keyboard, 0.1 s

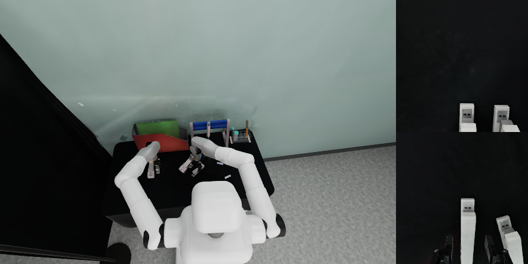R -35 1173 588, -6 100 -6, -70 0 71, 44. L -332 1200 617, -1 100 1, -100 -1 -10, 34. Camera 1247, -2 79 62, 100 2 0

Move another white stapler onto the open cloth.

L> r3 w1
